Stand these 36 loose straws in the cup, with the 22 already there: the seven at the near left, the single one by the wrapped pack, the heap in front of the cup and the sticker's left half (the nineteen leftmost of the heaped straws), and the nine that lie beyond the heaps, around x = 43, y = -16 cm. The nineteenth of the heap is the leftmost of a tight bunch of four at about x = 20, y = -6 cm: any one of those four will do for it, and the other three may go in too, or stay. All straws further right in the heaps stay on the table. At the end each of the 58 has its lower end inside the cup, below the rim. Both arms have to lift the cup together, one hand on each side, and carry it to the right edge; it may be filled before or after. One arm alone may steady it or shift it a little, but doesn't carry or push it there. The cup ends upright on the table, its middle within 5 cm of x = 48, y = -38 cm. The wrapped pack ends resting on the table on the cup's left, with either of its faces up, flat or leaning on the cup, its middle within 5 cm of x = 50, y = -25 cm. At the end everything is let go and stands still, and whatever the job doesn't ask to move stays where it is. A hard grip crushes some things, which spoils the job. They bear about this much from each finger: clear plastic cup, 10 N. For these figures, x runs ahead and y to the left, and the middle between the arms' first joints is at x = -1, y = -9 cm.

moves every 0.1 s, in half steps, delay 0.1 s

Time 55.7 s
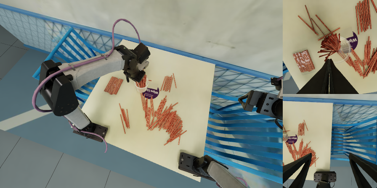C569 R602600276514588545596499472090 L490644329513597521583501445000

L496440501512476490500
L494458499510484494500
L494472501507488495500
L494478499505492497500
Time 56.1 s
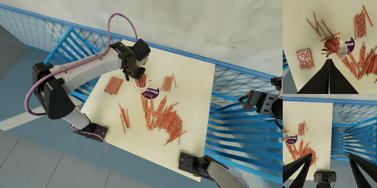C569 R602600276514588545596499472090 L490639330513595527588501453000

L496478499505494497500
L496478499505496497500
L498478500505496495500
L498478500505496495500
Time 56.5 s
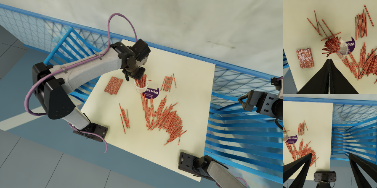C569 R602600276514588545596499472090 L490638329513596526589501454000

L498478500505496495500
L498478500505496495500
L500478500505496495500
L500478500505496495500
L498480500505496497500
L500484500505496497500
L500484500505498497500
L500484500
